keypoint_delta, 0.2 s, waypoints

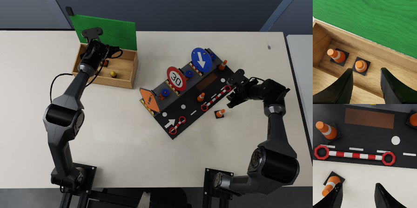R 342 842 310, -22 94 25, 74 -1 67, 39. L -233 825 503, -15 84 53, 97 1 25, 35. Camera 970, 1 95 30, 100 -1 0

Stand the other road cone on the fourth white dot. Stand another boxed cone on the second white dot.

R493516462497501485496502499 L459521507488503496498504492
